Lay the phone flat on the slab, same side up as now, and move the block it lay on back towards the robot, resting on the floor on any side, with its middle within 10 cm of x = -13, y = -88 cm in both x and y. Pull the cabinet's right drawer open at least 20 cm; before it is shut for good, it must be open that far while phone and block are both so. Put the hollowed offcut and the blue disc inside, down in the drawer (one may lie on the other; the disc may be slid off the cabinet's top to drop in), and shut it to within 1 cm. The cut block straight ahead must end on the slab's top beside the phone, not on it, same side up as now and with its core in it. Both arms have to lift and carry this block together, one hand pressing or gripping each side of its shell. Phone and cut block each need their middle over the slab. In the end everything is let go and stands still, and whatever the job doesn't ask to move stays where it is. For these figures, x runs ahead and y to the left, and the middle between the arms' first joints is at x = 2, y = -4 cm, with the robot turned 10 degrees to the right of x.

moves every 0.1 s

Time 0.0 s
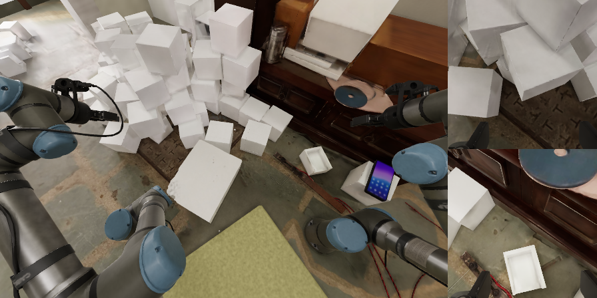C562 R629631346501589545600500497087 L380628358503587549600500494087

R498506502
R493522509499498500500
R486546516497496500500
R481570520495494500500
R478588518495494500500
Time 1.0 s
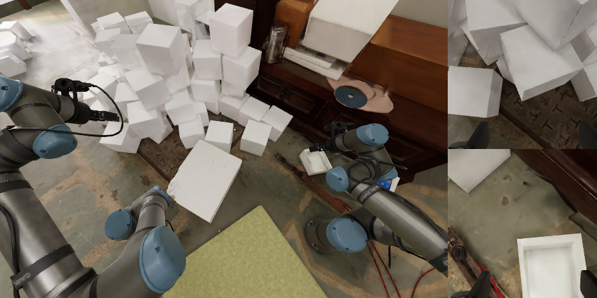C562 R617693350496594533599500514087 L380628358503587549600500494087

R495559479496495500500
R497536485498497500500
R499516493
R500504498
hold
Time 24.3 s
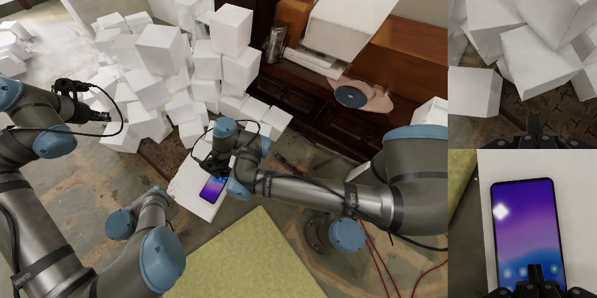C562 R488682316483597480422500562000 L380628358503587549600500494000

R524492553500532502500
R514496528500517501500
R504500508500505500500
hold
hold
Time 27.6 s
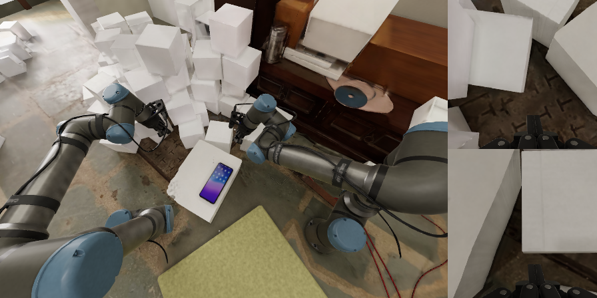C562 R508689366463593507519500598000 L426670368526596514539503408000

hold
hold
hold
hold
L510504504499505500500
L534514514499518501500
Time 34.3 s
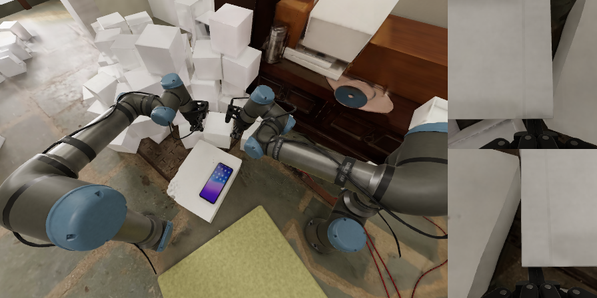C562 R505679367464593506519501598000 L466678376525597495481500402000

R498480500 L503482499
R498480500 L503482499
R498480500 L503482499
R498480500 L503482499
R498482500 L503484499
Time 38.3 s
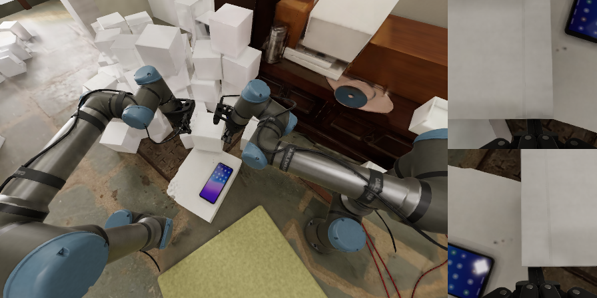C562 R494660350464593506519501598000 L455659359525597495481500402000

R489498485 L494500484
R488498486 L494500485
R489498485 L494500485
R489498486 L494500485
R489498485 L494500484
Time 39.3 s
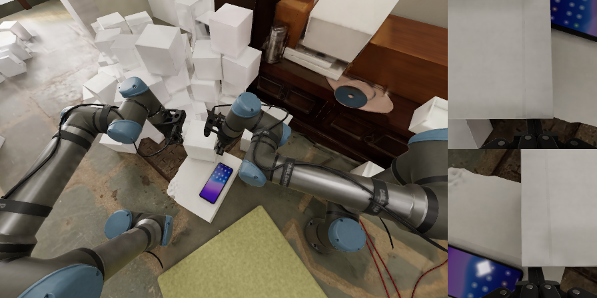C562 R486660337464593506519500598000 L447659346525597495481500402000

R488498486 L494500484
R488498486 L494500485
R489498486 L494500485
R491500490 L496502489
R493502494 L499504492
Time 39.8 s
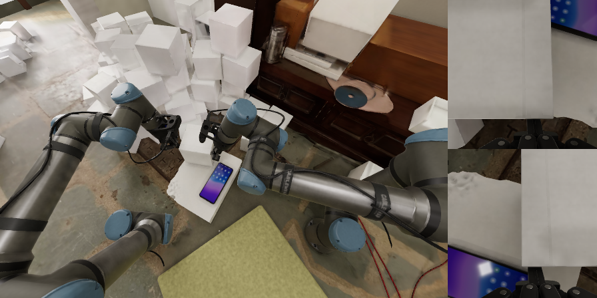C562 R483660332464593506519500598000 L444660341525597495481500402000

R495504496 L500505495
R495504496 L501505495
R496502497 L501504497
R497501499 L502503498
R497500499 L502502498
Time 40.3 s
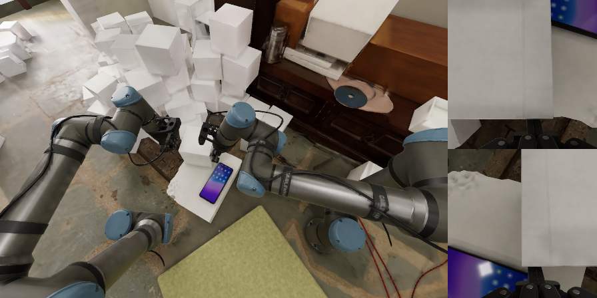C562 R482662331464593507519500598000 L443662340525597495481500402000

R497501500 L503501498
R501500499 L499500499
R504499499 L496500500
R508498498 L493500501
R511499498 L490500501
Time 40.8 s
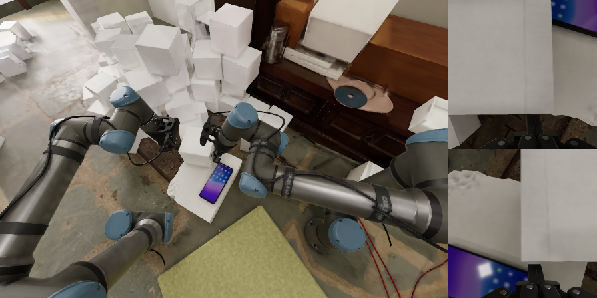C562 R483662330463593507519500598000 L442662340525597495481500402000

R509495498500500500540 L492495501500500500540
R507491499500500500540 L494490500500500500540
R505488499500500500540 L495486501500500500540
R505486500500500500540 L495486501500500500540
R505486500500500500540 L496487501500500500540
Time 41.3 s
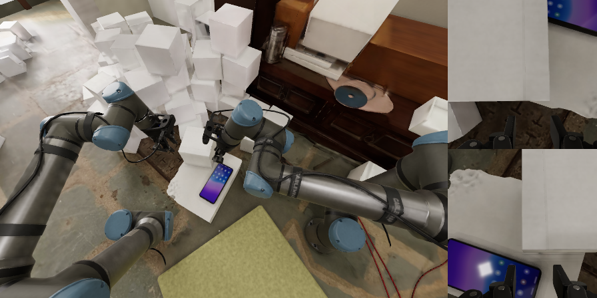C562 R486658329463593507518500598047 L439657340526597495481500402044

R505486500500500500540 L496487501500500500540
R505486499500500500534 L496486501500500500537
R505486500500500500521 L495486501500500500524
R503491500500500500508 L497491501500500500512
R502496500 L498497501
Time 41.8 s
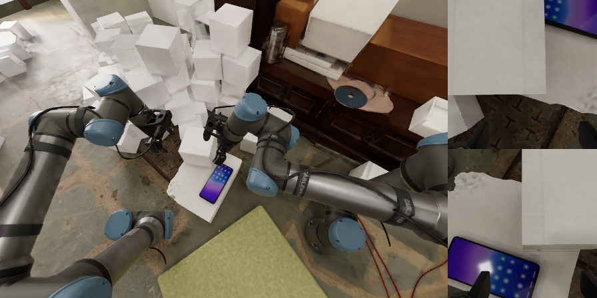C562 R487653329463593507518500598088 L438652341526597495480500402087

hold
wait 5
L487488498
L462464492
L442442482
L449447478
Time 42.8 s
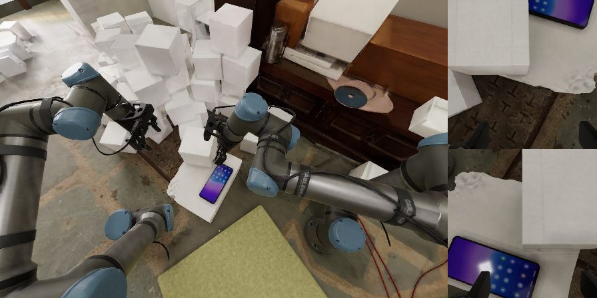C562 R487652329463593507518500598088 L424639337526596494481500402087

L475472486
L494493495
hold
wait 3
R504500502500502500500
R514501505499506499500
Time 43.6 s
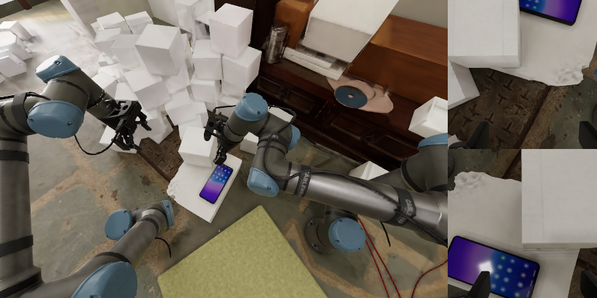C562 R488653329463593507520500598088 L420634334526597495481500402087

R529502510497513498500
R545503514496519497500
R559505517495525497500
R571507517494530496500
R580509515493534496500
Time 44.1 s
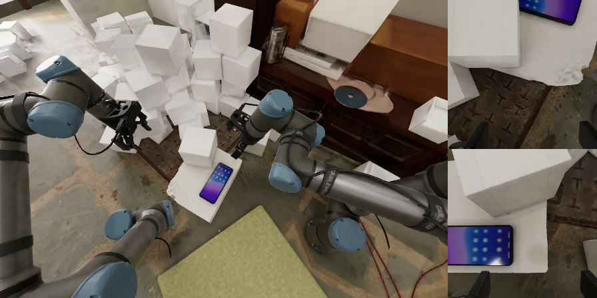C562 R513655336472595511554506584088 L420634334526597495481500402087

R587511512493537496500
R591514508494540496500
R594517503494541495500
R593519498495542495500
R591520493495541496500
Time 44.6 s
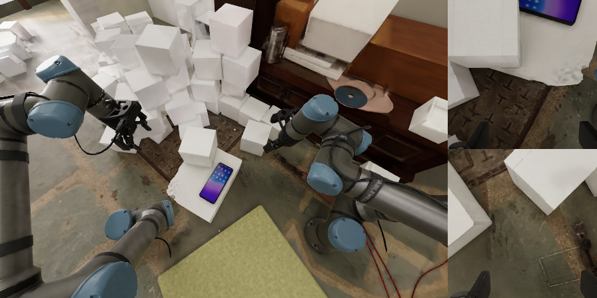C562 R555662337487598515594507534088 L420634334526597495481500402087

R585521489496540497500
R578522486497537497500
R569521484498533497500
R559519484498529497500
R547516486498524497500
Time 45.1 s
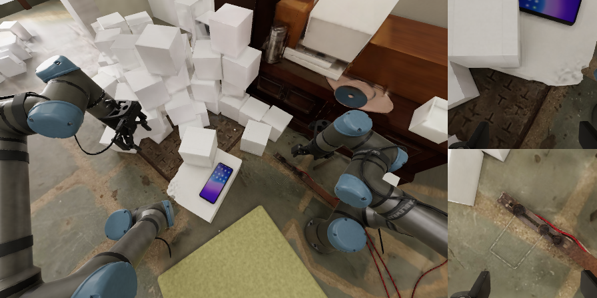C562 R588672330500599514598503480088 L420634334526597495481500402087

R535513489499518498500
R521508493500511499500
R509503497500505500500
hold
hold
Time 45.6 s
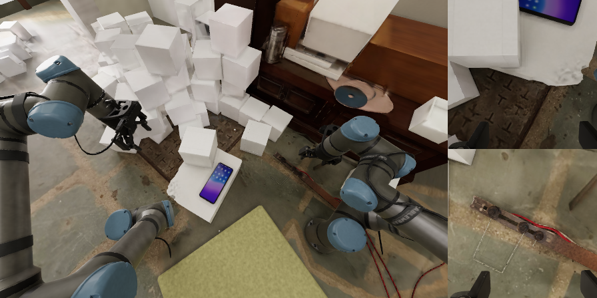C562 R595674327503599513594501467088 L420635334526597495481500402087

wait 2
R502500501500501499500
R508502503500507499500
R516503507500515498500
R525505510500523498500
R533507512500529497500
R541508512499535497500
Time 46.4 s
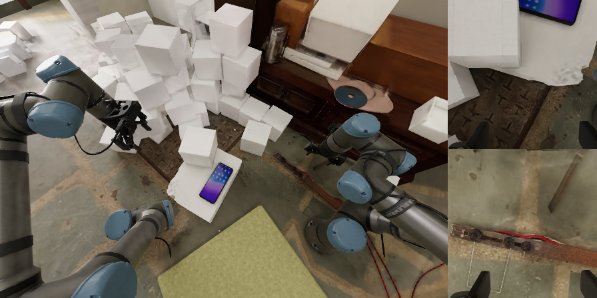C562 R606677331510599510580498439088 L420635334526597495481500402087

R547509512500540496500
R553510510500544496500
R557511506500546495500
R559511503500548494500
R560512499501548493500
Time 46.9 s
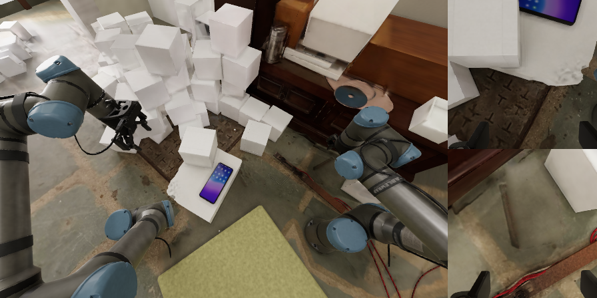C562 R631681334521598498519494402088 L420635334526597495481500402087

R560512494501547493500
R558511491501544493500
R554510488501542493500
R548510486501538493500
R542509486501533494500
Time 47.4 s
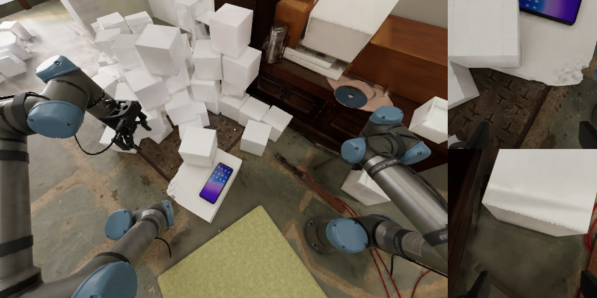C562 R655687328526595483453497412088 L420635334526597495481500402087

R534507487501527495500
R526505490500520496500
R516503493500512497500
R507501497500505498500
hold
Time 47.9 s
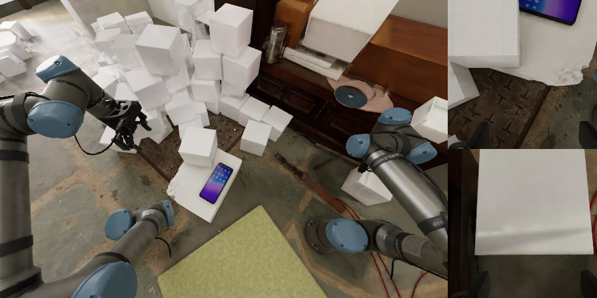C562 R664688325526594477433500425088 L420635334526597495481500402087

hold
hold
hold
R498506501
R496511502
R497516501
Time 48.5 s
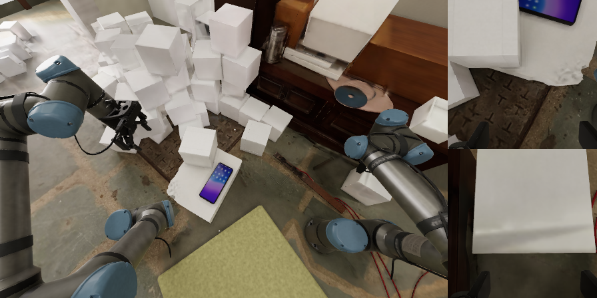C562 R663691325526594477433500425088 L420635334526597495481500402087

R498517500
R500517500
R500517500
R500517500
R500517500
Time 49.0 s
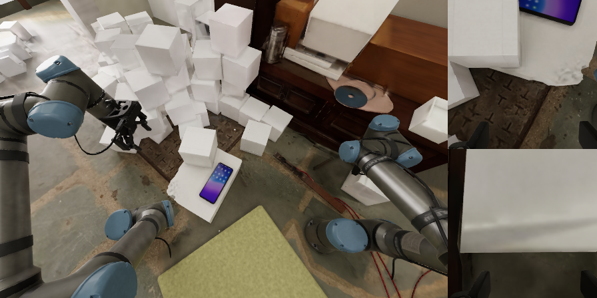C562 R663698325526594477433501425088 L420635334526597495481500402087

R500515500
R502514497
R503513495
R506510492
R508507490
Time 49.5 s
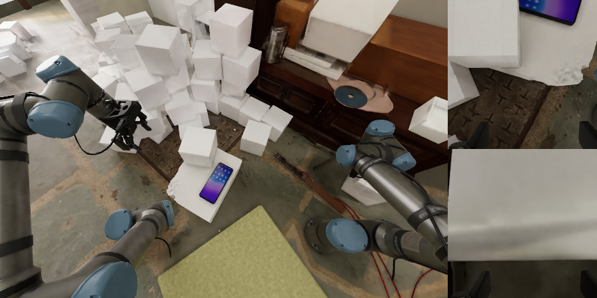C562 R664704323526594477433500425088 L420635334526597495481500402087

R510503488
R510501487
R510500487
R510500487
R511500487
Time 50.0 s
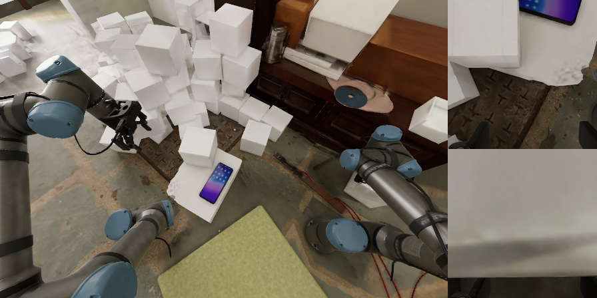C562 R669704318526594477433500425088 L420635334526597495481500402087

R511500487
R511500487
R509500490
R509500489
R509500488
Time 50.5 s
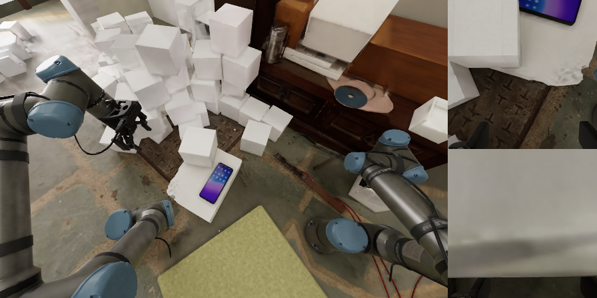C562 R673704312526594477433500425088 L420635334526597495481500402087

R510500486
R510500487
R511500487
R511500487
R511500487
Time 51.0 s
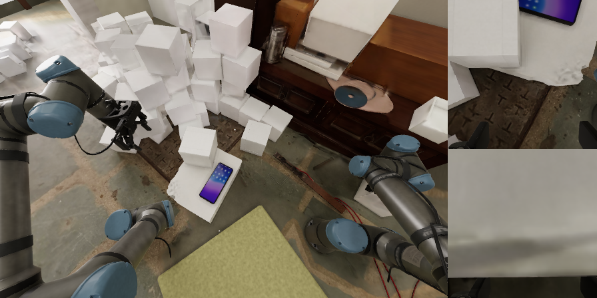C562 R678704306526594477433500425088 L420635334526597495481500402087

R508500490
R508500489
R509500489
R511500487
R511500487
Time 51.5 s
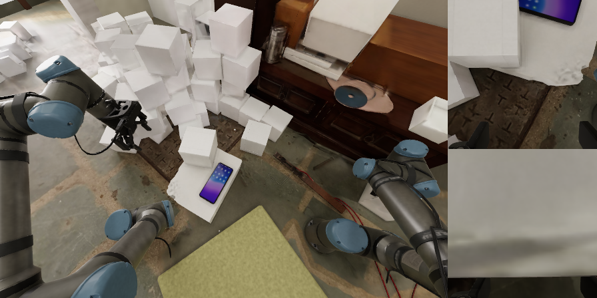C562 R682704301526594477433500425088 L420635334526597495481500402087

R510500486
R510500486
R510500487
R509500489
R509500489
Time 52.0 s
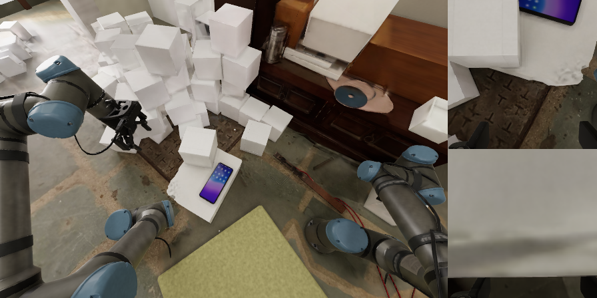C562 R686704295526594477433500425088 L420635334526597495481500402087

R509500489
R510500487
R510500487
R511500486
R511500487
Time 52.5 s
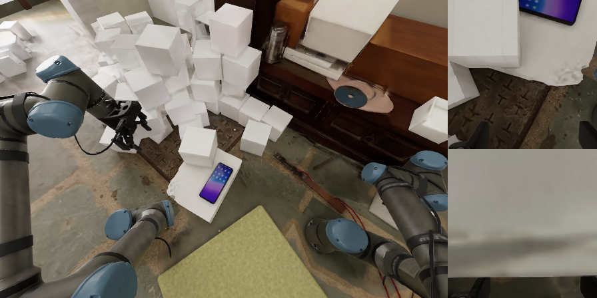C562 R691704290526594477433500425088 L420635334526597495481500402087

R511500487
R508500489
R508500489
R509501488
R510500487
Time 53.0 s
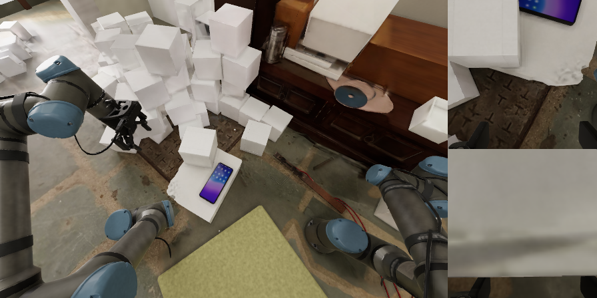C562 R695704285526594477433500425088 L420635334526597495481500402087

R509501488
R508500490
R507501491
R506500491
R506500492
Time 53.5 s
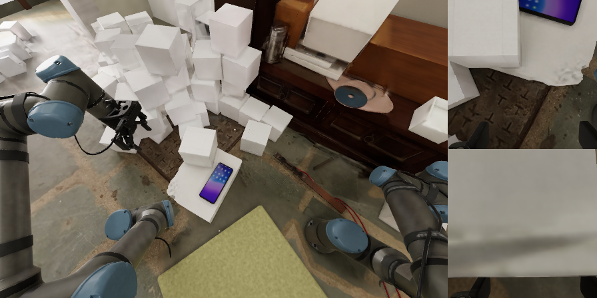C562 R698704280526594477433500425088 L420635334526597495481500402087

R506500493
R505500494
R505500495
R504500496
R503500497
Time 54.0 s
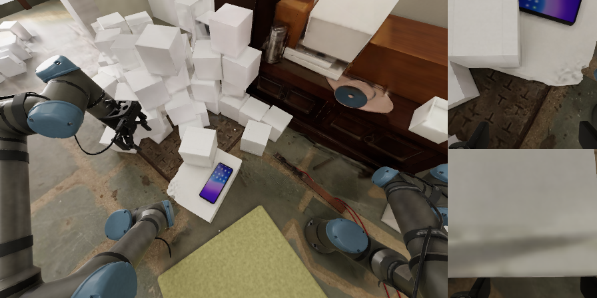C562 R700704278526594477433500425088 L420635334526597495481500402087

R502500498
R498496502
R494492506
R491488508
R495492506
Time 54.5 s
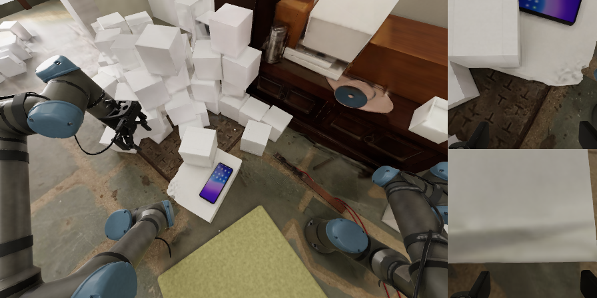C562 R698702279526594477433500425088 L420635334526597495481500402087

R498496503
hold
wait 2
R500498505500497500500
R500494515499489499500
R498488531499477497500
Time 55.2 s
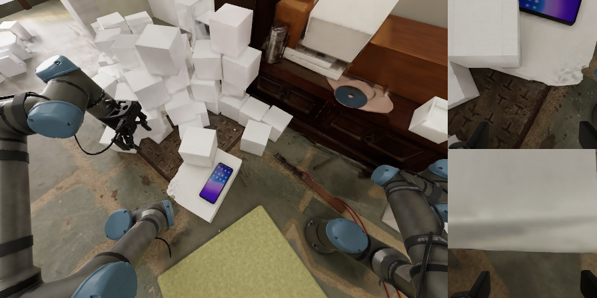C562 R698700283528594479440500420088 L420635334526597495481500402087

R495481546498466494500
R489476558497458492500
R482474565496453491500
R475471568496450489500
R469470567496450488500
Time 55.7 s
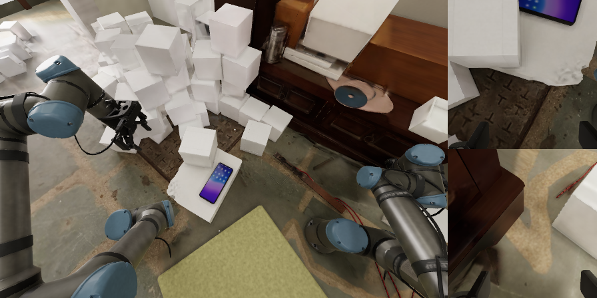C562 R691688311548587502506499400088 L420635334526597495481500402087

R465469563496453487500
R463472556496457488500
R464475546497464489500
R470481534498472491500
R481488520499483494500
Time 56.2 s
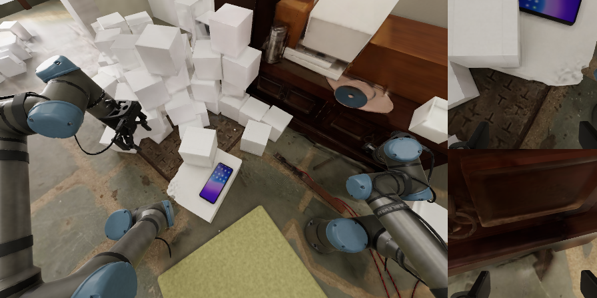C562 R675677333554579529560489421088 L420635334526597495481500402087

R492496508499492497500
R499500501
R500501500
hold
hold
R499497511499496497500
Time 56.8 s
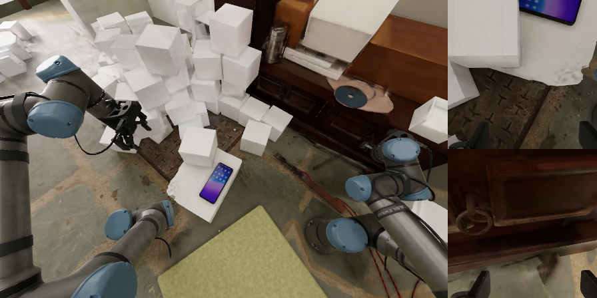C562 R674676335554578531563487424088 L420635334526597495481500402087

R493490537498487491500
R487483559498479486500
R485485555498481486500
R492492528499490492500
R497497508499497498500
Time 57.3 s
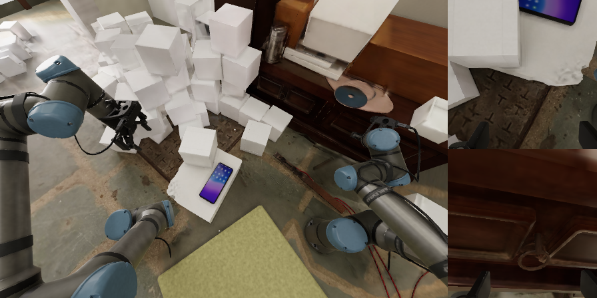C562 R670671352558570541575474440088 L420635334526597495481500402087

hold
hold
hold
hold
R504504502500501500475
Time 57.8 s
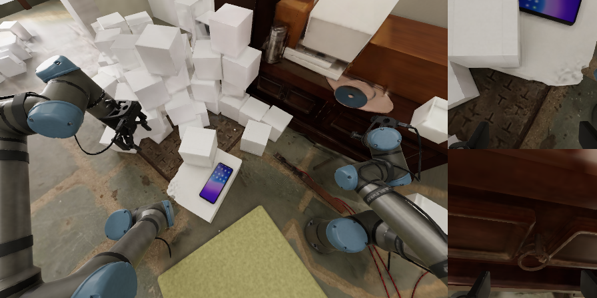C562 R670671352557571541576474440087 L420634334526597495481500402087

R507509505500501500475
R510512507500500500476
R510513506500500500493
R510513505
R506509503
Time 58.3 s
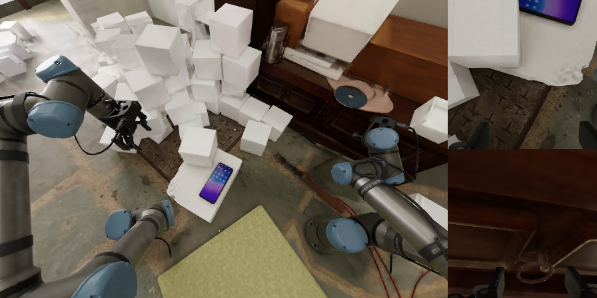C562 R674676355557571541575474439063 L420634334526597495481500402087

R503505501
R501502500
R501502500500500500460
R501502500500500500460
R500501500500500500460
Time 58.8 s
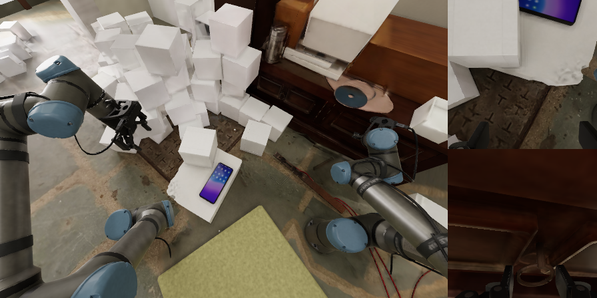C562 R675676356558571541575474439042 L420634334526597495481500402087

R500501499500500500460
R500501499500500500462
R500501499500500500461
R496501495500500500461
R493501490
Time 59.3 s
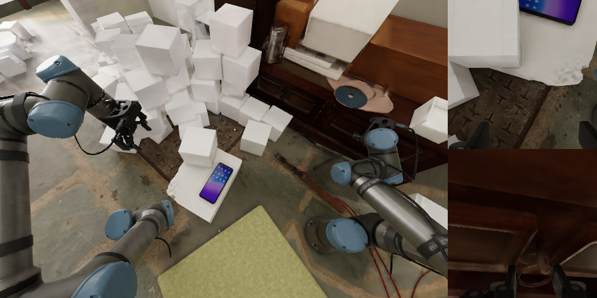C562 R674676355557571541575474439039 L420634334526597495481500402087

R490501486
R490501486
R490501486
R490501487
R490501487
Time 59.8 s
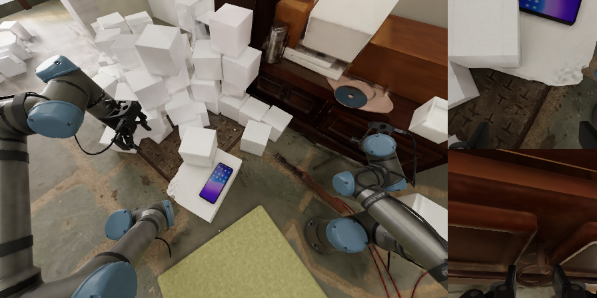C562 R669676349557571541575475439039 L420634334526597495481500402087

R492501489
R492501489499500500490
R491501488498500501490
R490501486
R490501486498501502490
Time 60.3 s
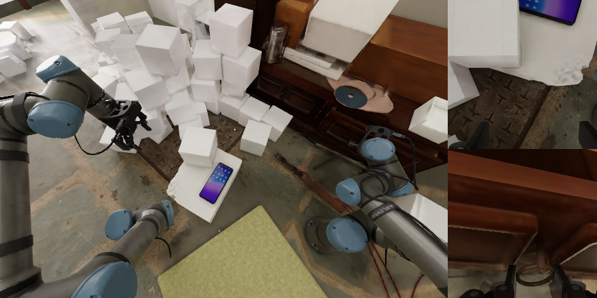C562 R665676344557572540575474439039 L420634334526597495481500402087

R490501486498501502490
R490502486497501502490
R490501486497500501490
R492501489
R492501489498501501490
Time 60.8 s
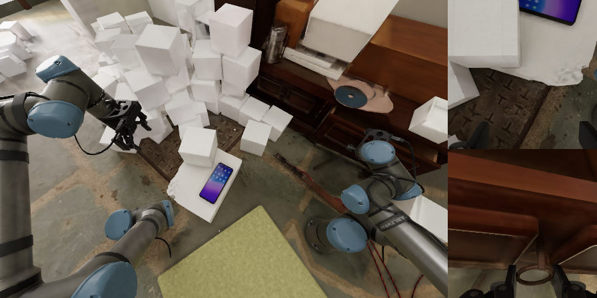C562 R661677338555575537575474440039 L420634334526597495481500402087

R492501489498501502490
R490501486497501502490
R490501486497501502490
R490501486498501502490
R490501487498501502490
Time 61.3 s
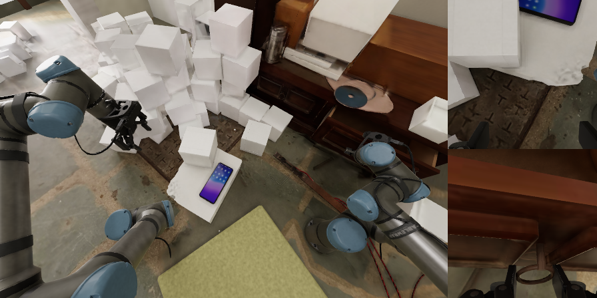C562 R656677333553578533575474439039 L420634334526597495481500402087

R490501486498500502490
R492501489
R492501489498500501490
R491501488498501501490
R490501486497501502490
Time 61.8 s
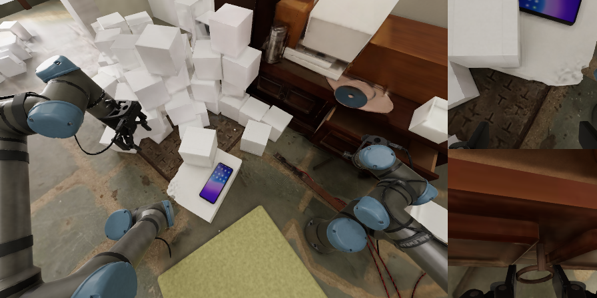C562 R652677327552580531575474440039 L420634334526597495481500402087

R489501486497501502490
R490501486497501502490
R490501486498501502490
R490501486498501502490
R492501489
